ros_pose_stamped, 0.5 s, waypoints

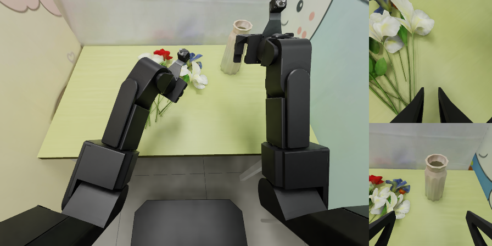R 650 -181 242, 87 3 -50, 3 -100 0, 99. L 579 41 123, 40 -35 -85, -64 -77 1, 19. Base. Camera 218 25 547, 49 -1 -87, -1 -100 0
right_pose: {position: {x: 0.6497, y: -0.1809, z: 0.2418}, orientation: {x: -0.865, y: -0.016, z: -0.502, w: 0.007}}
right_gripper: {position: 0.0990}
left_pose: {position: {x: 0.5795, y: 0.0413, z: 0.1226}, orientation: {x: 0.904, y: -0.326, z: 0.258, w: 0.098}}
left_gripper: {position: 0.0195}
base: {forward: 0.0000, left: 0.0000, turn_left: 0.000}

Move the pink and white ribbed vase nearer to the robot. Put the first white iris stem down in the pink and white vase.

right_pose: {position: {x: 0.6498, y: -0.1811, z: 0.2418}, orientation: {x: -0.865, y: -0.016, z: -0.501, w: 0.007}}
right_gripper: {position: 0.0988}
left_pose: {position: {x: 0.5794, y: 0.0412, z: 0.1226}, orientation: {x: 0.904, y: -0.326, z: 0.258, w: 0.098}}
base: {forward: 0.0237, left: -0.0042, turn_left: 0.000}
